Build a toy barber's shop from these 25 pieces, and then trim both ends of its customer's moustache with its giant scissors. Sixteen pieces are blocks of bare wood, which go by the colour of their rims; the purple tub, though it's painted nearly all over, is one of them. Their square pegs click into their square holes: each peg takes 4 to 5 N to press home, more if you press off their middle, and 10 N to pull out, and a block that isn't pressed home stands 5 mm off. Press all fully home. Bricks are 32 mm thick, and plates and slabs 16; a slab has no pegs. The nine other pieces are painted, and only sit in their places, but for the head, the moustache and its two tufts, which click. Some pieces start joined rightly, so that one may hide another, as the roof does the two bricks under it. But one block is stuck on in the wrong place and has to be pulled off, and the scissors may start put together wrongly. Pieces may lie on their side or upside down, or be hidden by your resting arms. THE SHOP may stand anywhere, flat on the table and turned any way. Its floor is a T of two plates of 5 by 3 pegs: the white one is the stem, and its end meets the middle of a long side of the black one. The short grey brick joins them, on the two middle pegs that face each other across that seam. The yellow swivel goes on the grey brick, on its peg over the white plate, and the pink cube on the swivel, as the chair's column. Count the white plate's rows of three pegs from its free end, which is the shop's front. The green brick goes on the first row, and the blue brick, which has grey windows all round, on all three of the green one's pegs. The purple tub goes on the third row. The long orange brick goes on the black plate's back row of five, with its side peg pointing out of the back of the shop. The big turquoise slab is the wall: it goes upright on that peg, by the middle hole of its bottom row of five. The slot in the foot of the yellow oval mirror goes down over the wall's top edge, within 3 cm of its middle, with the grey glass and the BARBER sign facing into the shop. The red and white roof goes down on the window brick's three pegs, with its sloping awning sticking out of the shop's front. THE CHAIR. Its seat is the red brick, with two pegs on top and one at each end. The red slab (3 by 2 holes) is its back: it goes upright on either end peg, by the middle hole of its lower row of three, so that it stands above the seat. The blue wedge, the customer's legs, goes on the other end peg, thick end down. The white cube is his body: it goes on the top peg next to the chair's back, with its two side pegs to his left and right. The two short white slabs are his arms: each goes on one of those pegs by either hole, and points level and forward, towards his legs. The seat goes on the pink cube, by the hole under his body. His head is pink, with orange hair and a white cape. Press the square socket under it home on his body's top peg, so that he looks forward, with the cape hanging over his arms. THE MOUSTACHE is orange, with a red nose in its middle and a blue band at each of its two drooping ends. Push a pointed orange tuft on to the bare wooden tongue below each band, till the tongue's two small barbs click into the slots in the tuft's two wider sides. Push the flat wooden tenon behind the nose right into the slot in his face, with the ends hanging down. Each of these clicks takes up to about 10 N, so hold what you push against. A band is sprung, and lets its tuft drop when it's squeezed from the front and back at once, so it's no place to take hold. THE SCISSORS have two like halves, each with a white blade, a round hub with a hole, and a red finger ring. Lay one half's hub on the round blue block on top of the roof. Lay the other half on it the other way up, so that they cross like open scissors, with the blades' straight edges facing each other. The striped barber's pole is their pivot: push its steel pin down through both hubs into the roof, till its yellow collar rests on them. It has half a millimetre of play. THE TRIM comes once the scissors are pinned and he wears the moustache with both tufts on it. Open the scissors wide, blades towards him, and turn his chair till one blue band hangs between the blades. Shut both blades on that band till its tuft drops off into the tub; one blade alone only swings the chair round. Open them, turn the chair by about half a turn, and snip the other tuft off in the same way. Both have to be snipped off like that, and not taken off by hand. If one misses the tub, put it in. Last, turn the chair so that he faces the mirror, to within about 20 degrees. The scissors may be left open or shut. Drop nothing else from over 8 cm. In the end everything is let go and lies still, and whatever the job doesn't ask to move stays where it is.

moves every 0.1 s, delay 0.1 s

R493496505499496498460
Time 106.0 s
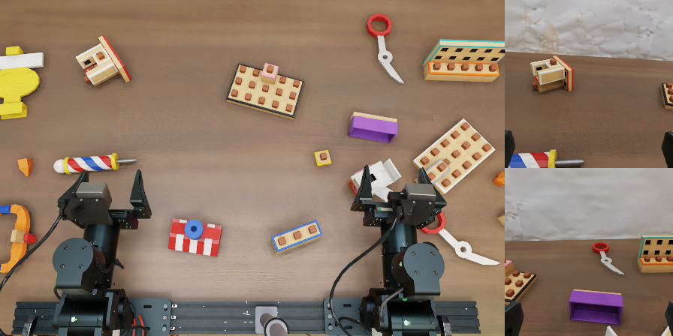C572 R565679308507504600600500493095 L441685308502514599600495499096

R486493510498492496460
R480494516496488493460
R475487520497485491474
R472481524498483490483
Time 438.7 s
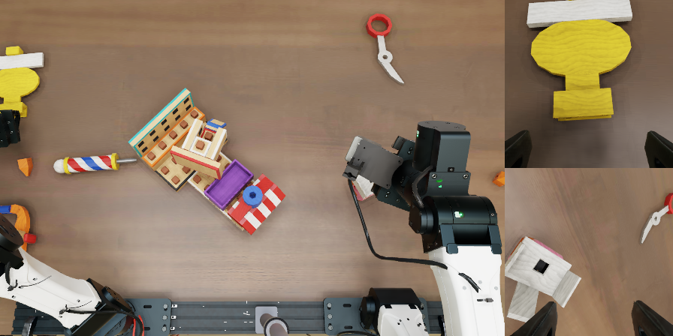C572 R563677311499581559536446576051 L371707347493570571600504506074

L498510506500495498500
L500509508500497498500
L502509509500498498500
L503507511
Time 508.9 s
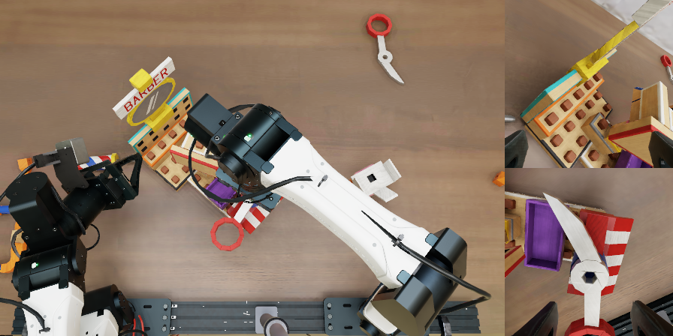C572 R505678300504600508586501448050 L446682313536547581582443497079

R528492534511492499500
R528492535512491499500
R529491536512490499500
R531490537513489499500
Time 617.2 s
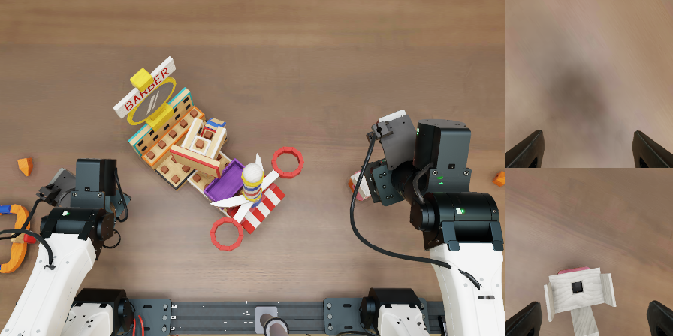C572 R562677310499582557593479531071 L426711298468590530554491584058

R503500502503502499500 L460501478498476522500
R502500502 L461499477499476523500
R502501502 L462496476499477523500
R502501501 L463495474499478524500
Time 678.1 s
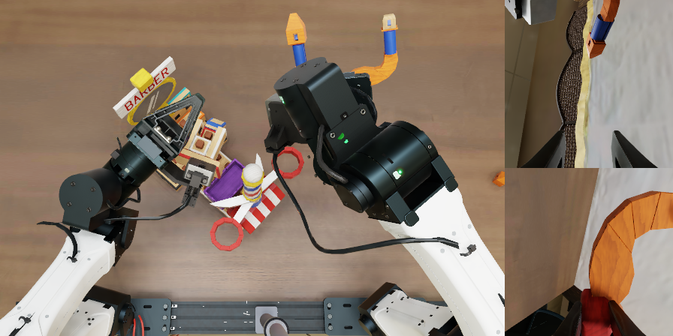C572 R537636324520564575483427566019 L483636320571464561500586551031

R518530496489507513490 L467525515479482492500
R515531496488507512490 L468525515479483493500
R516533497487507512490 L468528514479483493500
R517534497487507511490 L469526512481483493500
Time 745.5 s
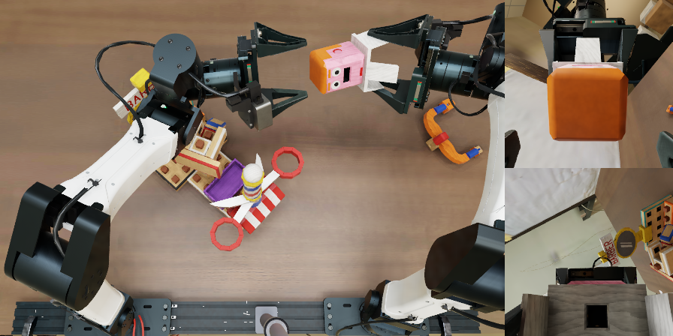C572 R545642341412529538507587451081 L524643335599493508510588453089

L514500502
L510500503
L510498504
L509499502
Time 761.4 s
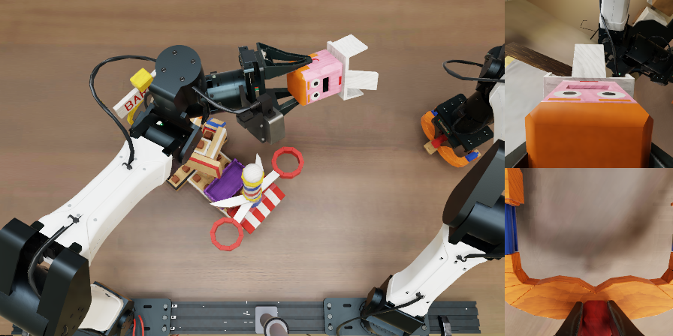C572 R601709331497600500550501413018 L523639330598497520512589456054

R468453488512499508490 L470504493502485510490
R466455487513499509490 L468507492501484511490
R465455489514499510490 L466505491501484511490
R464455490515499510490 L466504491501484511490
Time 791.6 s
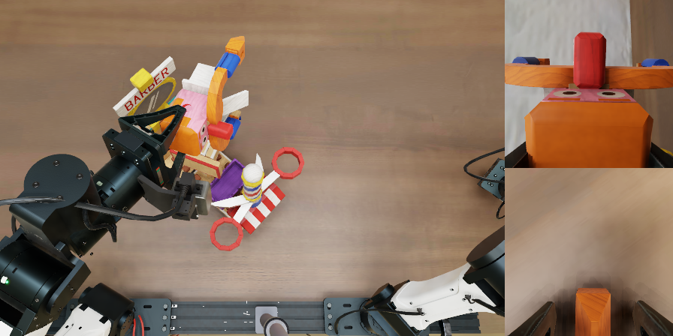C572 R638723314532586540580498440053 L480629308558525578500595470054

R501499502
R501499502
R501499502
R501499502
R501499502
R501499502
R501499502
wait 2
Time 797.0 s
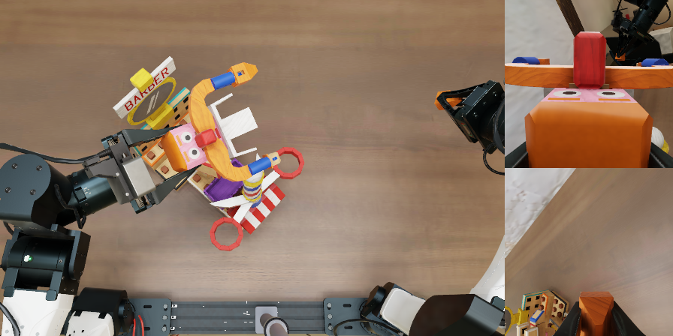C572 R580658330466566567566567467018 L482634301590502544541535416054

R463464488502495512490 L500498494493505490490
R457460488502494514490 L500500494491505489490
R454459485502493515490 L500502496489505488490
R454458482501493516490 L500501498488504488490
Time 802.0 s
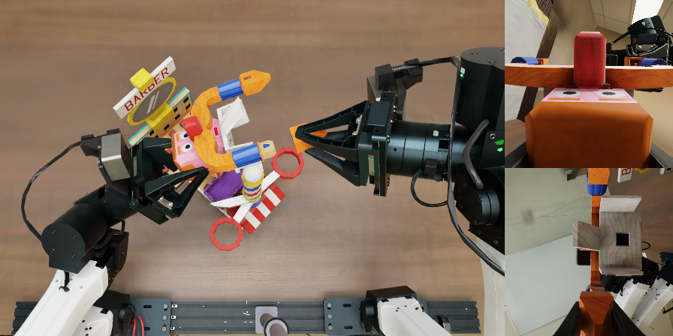C572 R515613296410535526526591468018 L486633298585460534518461410054

L500497498
L500497498
R498501499 L500498497
R497502499 L500498496
R495503499500500500490 L500498496
R495502499 L500498496
R495501499 L500499498
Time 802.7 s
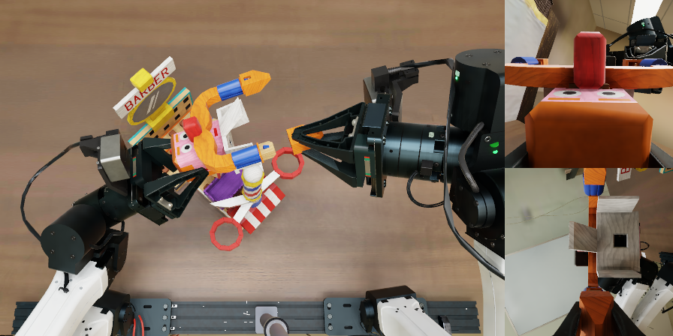C572 R514613296410535525526591468019 L486632298585460534518462409054

R496501499
R496501499499501500490
R495501500
R497501500
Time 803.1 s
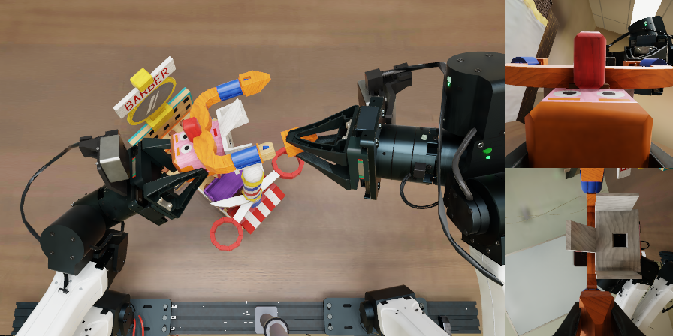C572 R512614296410535525526591467019 L486632298585460534518462409054

R498501501
hold
hold
hold
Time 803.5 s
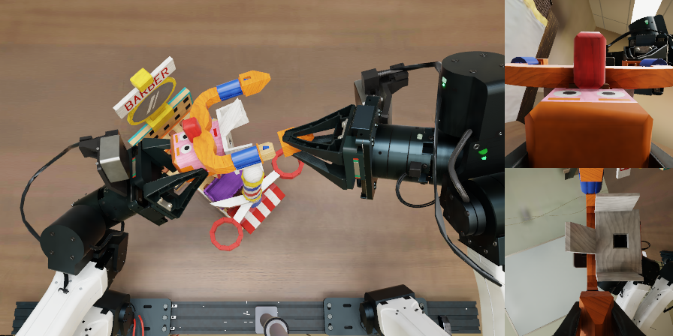C572 R512614296410535525526590466019 L486632298585460534518462409054

hold
R499500498
R497499497501500500490
R496499496
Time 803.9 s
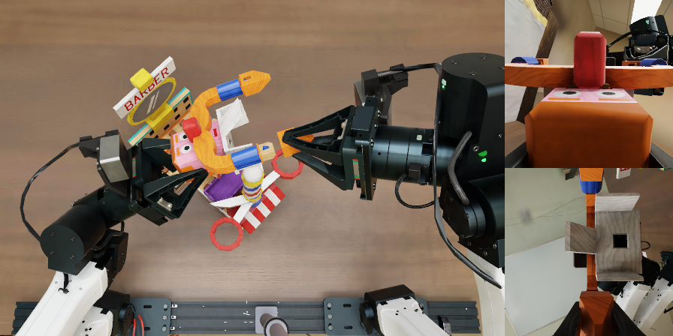C572 R511614295410535526526591466019 L486632298585460534518462409054

R496498497502500500490
R498499499
hold
hold
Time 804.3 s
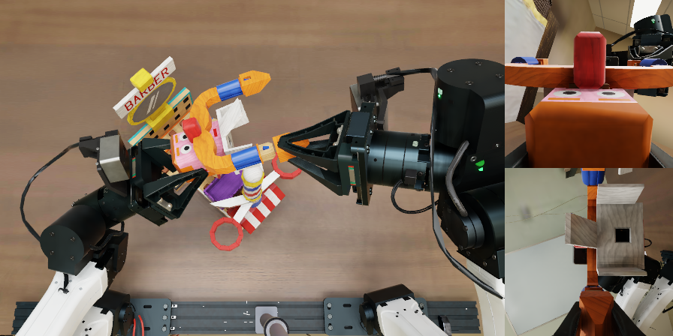C572 R510614294410535526526591468019 L486632297585460533518463409054

hold
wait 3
R499500500
R498500499
R497500499
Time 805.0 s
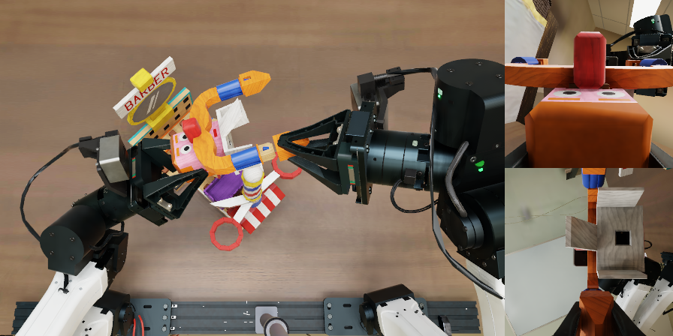C572 R510614294410535526526591468019 L486632297585460533518463409054

R497500499
R497500499
R496500499
R495500499
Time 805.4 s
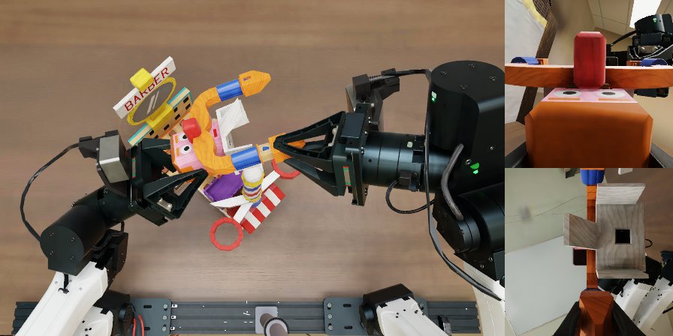C572 R509614294410535526526591468019 L486632297585460533518463409054

R495500499
R495501500
R494502500
R495502501
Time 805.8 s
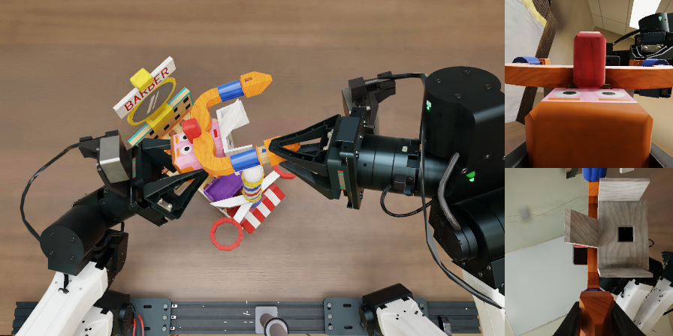C572 R508614293410535526526591469019 L486632297585460533518463409054

R496501501
R498501502
R498501501
R498501501
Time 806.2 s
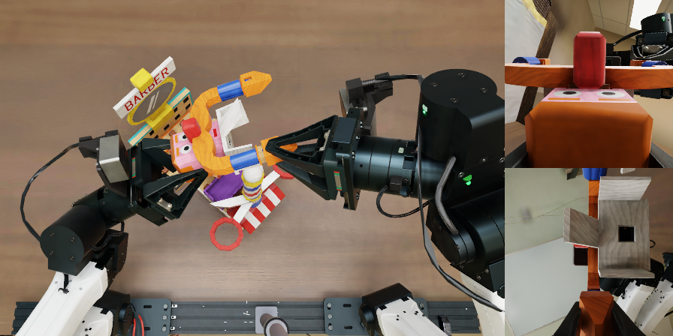C572 R507614293410535527526591469019 L486632297585460533518463409054

R498501501
R498501501
R498501501
R498501501
R498501501
R498501501
R499501501
R499501501
R495501496498497500490 L502504500498501501490
R492502492497494501490 L504507500497502502490
R491502491496494502490 L502507506496500501490
R492500490494495503490 L500506512495497500490
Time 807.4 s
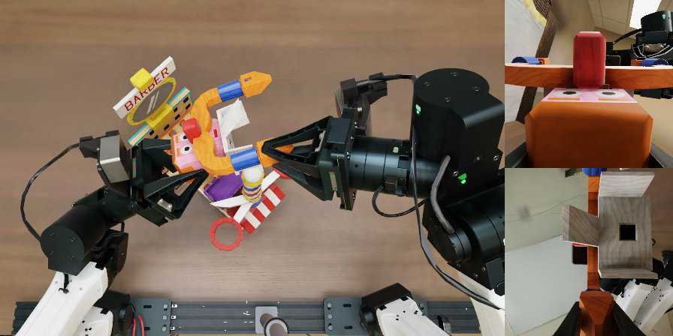C572 R506614293410535525527591468019 L486632297585460533518462409054

R491503489495494502490 L503514511493499503490
R491504487497492501490 L508521508491502506490
R490504481497488501490 L511523502491506508490
R489504477497485502490 L515526496491510510490
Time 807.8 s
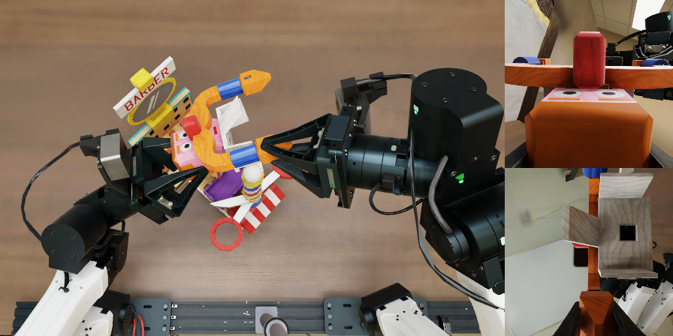C572 R506615294411536527526591467019 L486633298585460535518461410054

R487501470495482504490 L515523493492511509490
R485499465493479506490 L516520489494513509490
R484496463491478507490 L514515490496511507490
R484494461490477509490 L511510492497508505490
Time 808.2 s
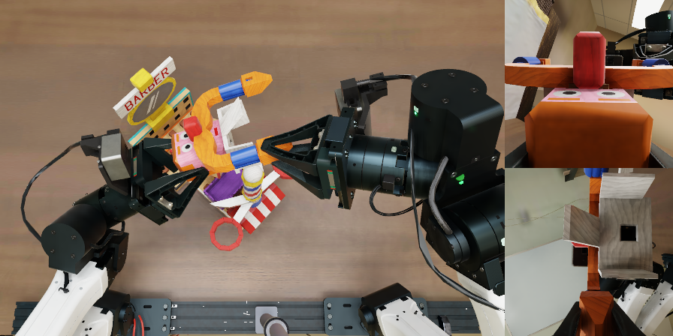C572 R506615294411536527527591468019 L486633298585461534518460410054

R485495466489480508490 L507507498498504503490
R486496471489483507490 L504504503498500502490
R487498473491484506490 L507510503496502504490
R487501475493484504490 L509516501495504506490
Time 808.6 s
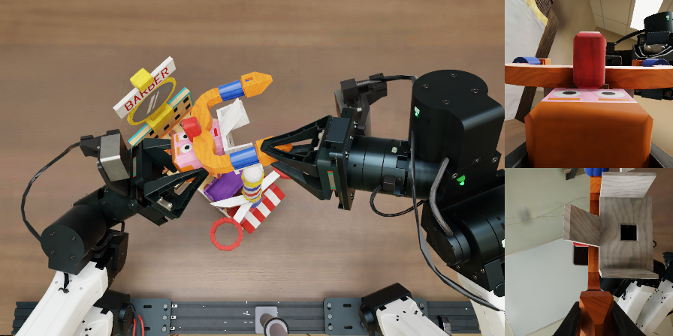C572 R505614293410535527526591467019 L486632298585460534517460410054

R490501480495487503490 L508513501496504505490
R492500484496490502490 L505509501497502504490
R494500487497492502490 L504507500498502503490
R494500487497492502490 L504507500498502503490
R495500490498494502490 L503505500499501502490
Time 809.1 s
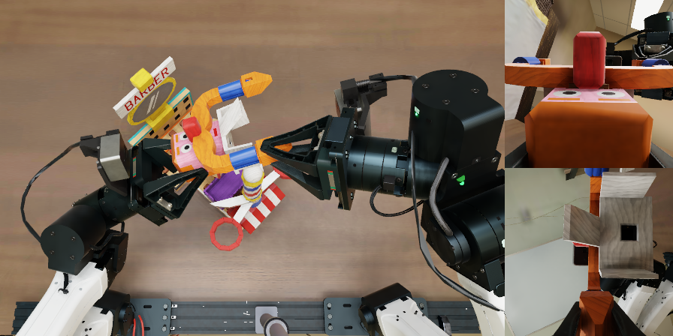C572 R505614293410535527526591468019 L486632298585460534517460410054

R497500493499495501490 L502503500500501501490
R498500495500497501490 L501501499501500501490
R500500498500498500490 L500499499502500500490
R500500500501499500490 L499498498
L499498498
L500498498
L500498498
L500498498
L500498498
L500498498
L500498498
L500498498
L500498498
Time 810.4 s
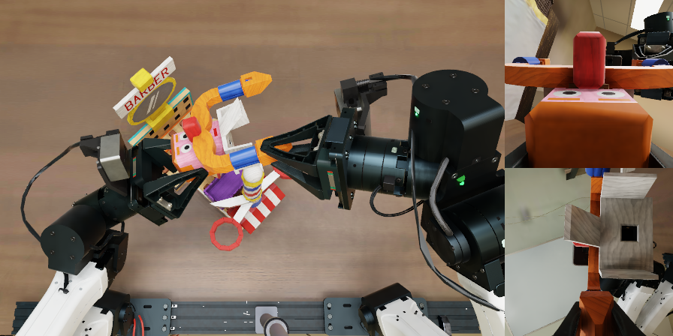C572 R505614293410535527526591469019 L486632298585460534517461410054

L500498498
L500499498
hold
hold
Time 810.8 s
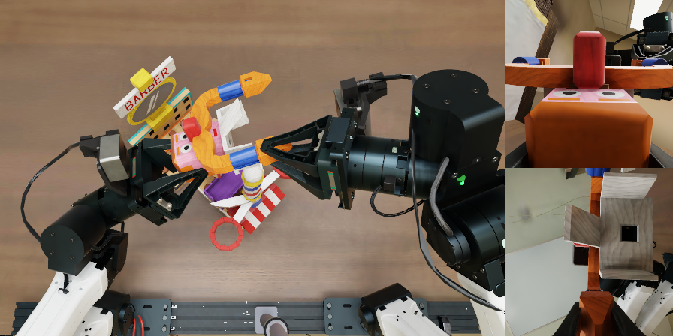C572 R505614293410535527526591469019 L486632298585460534517461410054

R500500500500500500514
R500500501500500500514 L500500499500500500490
R500500501500500500512
L499500502
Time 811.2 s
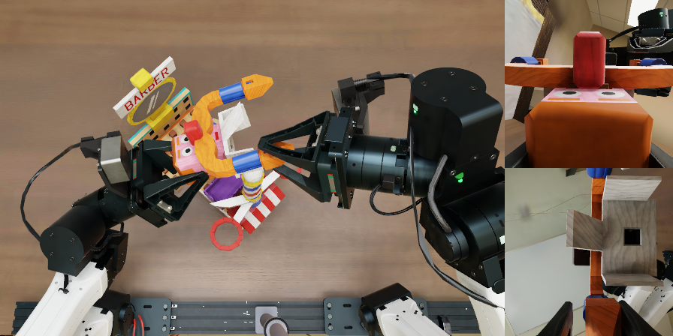C572 R505615293410535525526591468031 L486632297586460531516462409054

R502499500 L498500503
R502499500 L498499504498498498490
R502499500 L498499504498498498490
R502499500 L498500504498498498490
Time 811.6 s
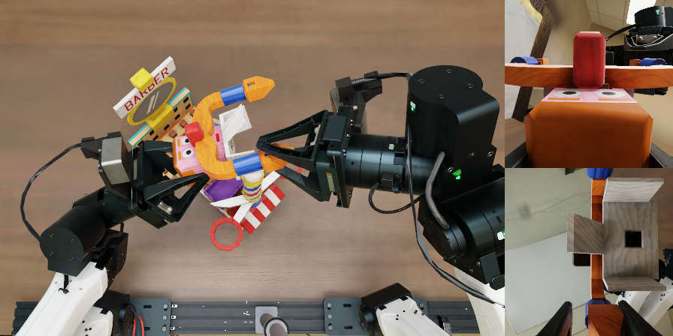C572 R505615293409535524526591468031 L487632296587461531516463408054

R503498500 L498500504498498498490
R503498500502502499500 L498500505497498498490
R512495497500501499500 L499500521492495499490
R522491494498501499500 L501499536486492499490
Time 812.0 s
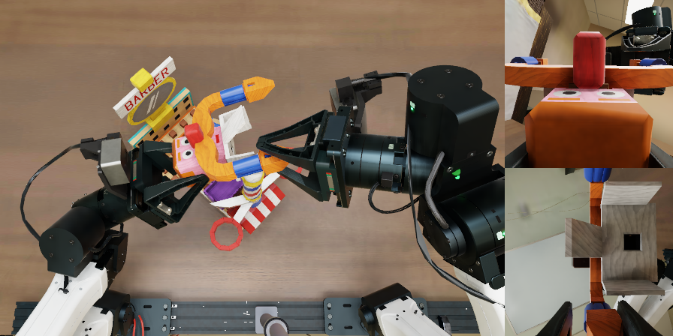C572 R505615293409535524527591468031 L487632296587460530515464408054

R522491493 L501499537486491499490
R519496492501498499500 L502498545484489500490
R516503494503495498500 L502499551483487502490
R514504497504496498500 L502499549484488502490
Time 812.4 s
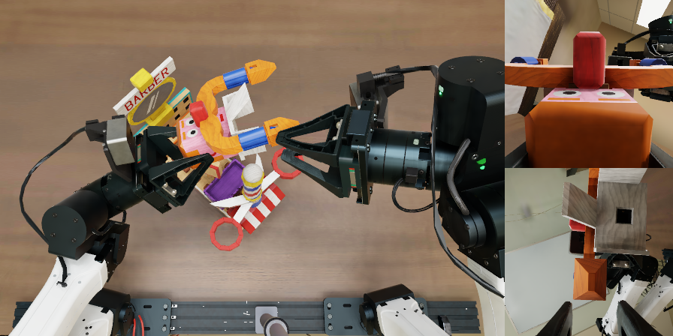C572 R510613294409535524526591468031 L488631303586465537519456412054

R508511508510495496500 L503503550483487504490
R501518513515493495500 L504508550481487505490
R499520516516493495500 L504508546483488505490
R498527522517493493500 L503510546483487507490
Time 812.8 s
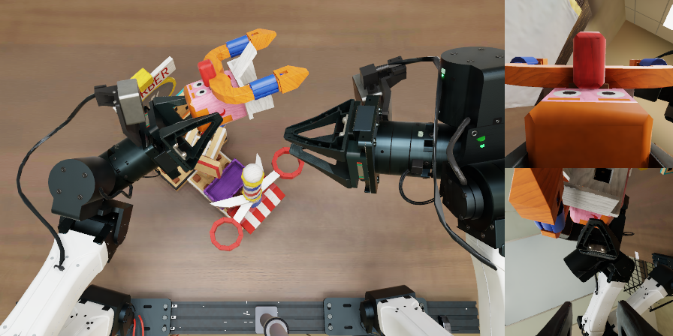C572 R512617297409535522530592477031 L490630316584474547528445421054

R496529524521493492500 L503513546482486510490
R497523519519494493500 L502511538485488509490
R498526520520494492500 L502514536484488511490
R497528522522492492500 L502519535483488513490
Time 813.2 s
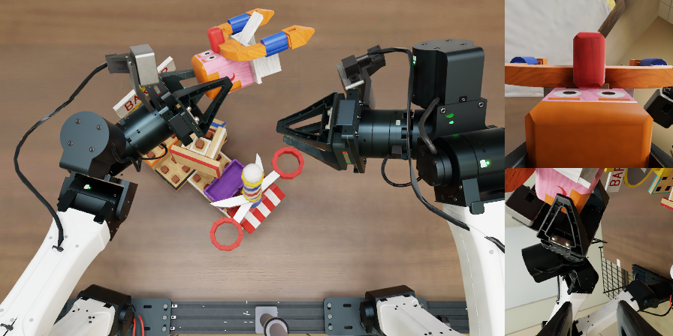C572 R511626304409537519536593492031 L493631327581488557539437432054

R497536523524491491500 L503521535481488516490
R497541524524490491500 L501523533481488518490
R497541521526489491500 L499527527481489519490
R497539519527489492500 L498529522481490521490
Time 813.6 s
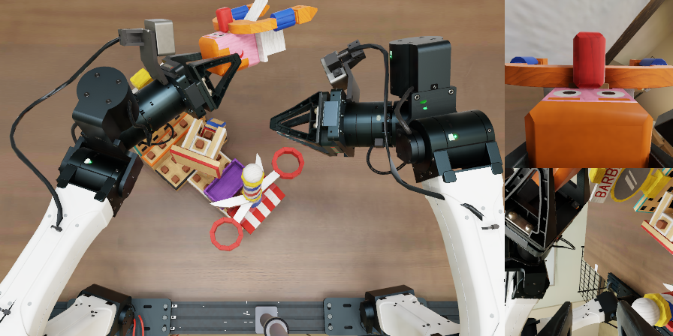C572 R510636310410539517541591509031 L495634336577505564551434445054

R498539516528489492500 L496531515481492522490
R498538514528488492500 L495531510481493523490
R499538513527488492500 L492530504482494523490
R499539511527488493500 L491529499483495523490
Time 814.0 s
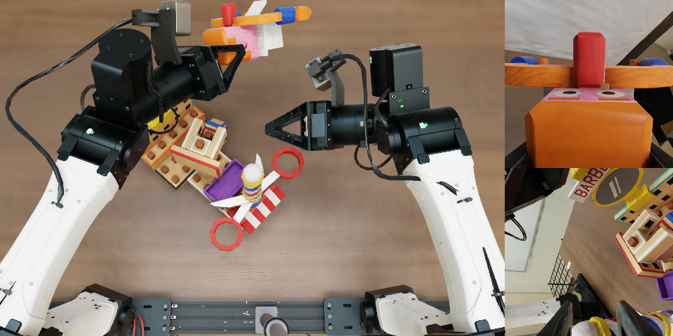C572 R509649314410541514543584533031 L495640343568530566567437461054

R499538508525489493500 L489529494483497524490
R499535506523490494500 L488528491483498525490
R499529506521491494500 L486526488483499525490
R500527505518492495500 L484526484483500525490
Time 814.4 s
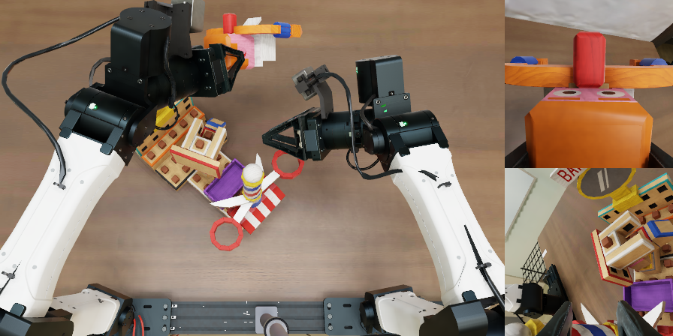C572 R508662316410542512541573555031 L494646343558553562580447471054

R501523504515493495500 L482524480483501525490
R501520502512495495500 L481522477483502525490
R501513501508497496500 L480520474483503524490
R501508500505499496500 L479519472483504524490
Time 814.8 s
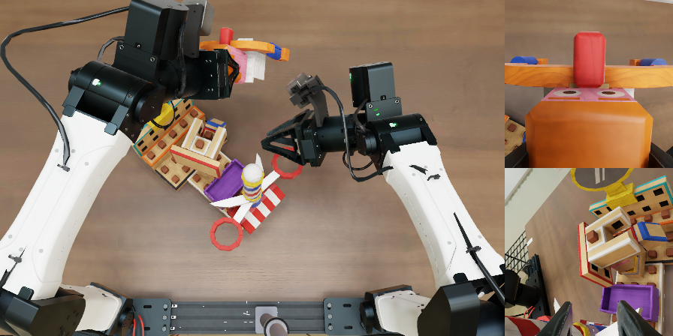C572 R508669317410542511537562569031 L491650340546572553589461476054

R501505500503500497500 L478518470483505524490
R501505500501501497500 L477516468483505525490
R502505499500501497500 L476515468484506523490
R502504499499501497500 L476515467484506522490
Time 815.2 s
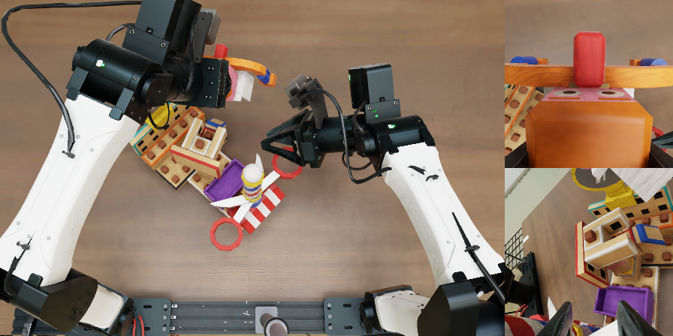C572 R508670317410542511536558573031 L488652334532586540594477475054

R502504499499501497500 L477519469486505519490
R502504499498501497500 L480521472488504516490
R502504499498501497500 L483521475490504514490
R502504499498501497500 L485520478491503512490
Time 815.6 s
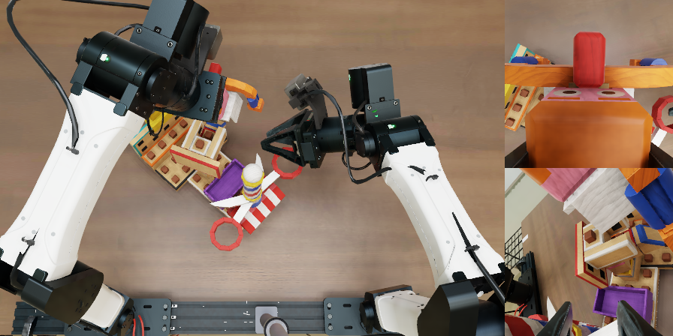C572 R508670317410542511536558573031 L484655328522592531595487471054

R502503499498502497500 L487516480493502510490
R502502499498502497500 L487512482494501508490
R502503499498502497500 L487511482495501508490
R502503499498502497500 L488508482496501507490
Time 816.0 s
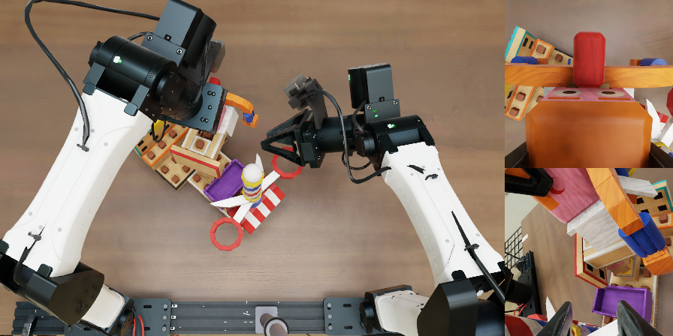C572 R508670317410542511536558573031 L483660326517595526595491470054

R502503499498502497500 L488507482497502507490
R502503499498502497500 L489503485498501506490
R502503499498502497500 L490501488498500505490
R501502498498501497500 L490500490498500504490
